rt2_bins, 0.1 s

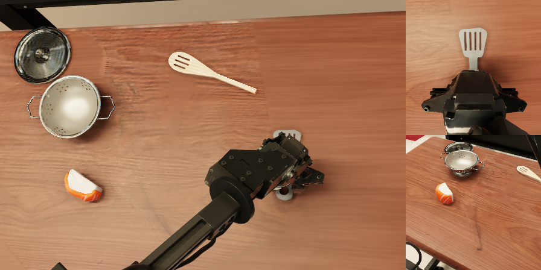R 254 -211 14, 1 0 -100, -6 -100 0, 22. Camera 150 -249 724, 23 20 -95, 3 -98 -20

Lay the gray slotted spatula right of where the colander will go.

0 128 128 128 129 128 128 213
